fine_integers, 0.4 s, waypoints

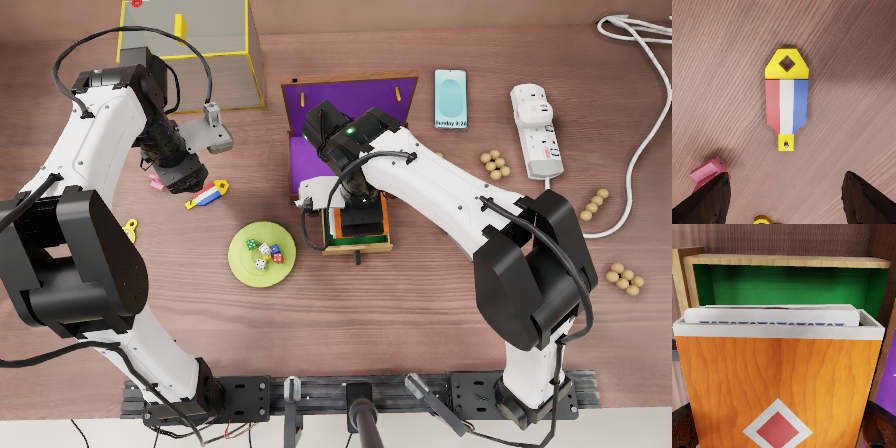R 307 -5 81, -1 -2 -100, 100 5 -1, 74. L 375 294 99, -1 0 -100, -84 -54 1, 54. Camera 63 33 785, 30 0 -95, -1 -100 -1
30701,-544,8102,21619,22760,-324,7362,37487,29364,9867,27501,-15044,-156,5421

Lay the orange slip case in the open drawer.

30673,-33,6984,21654,22791,-206,6314,37506,29354,9881,27497,-15061,-127,5572
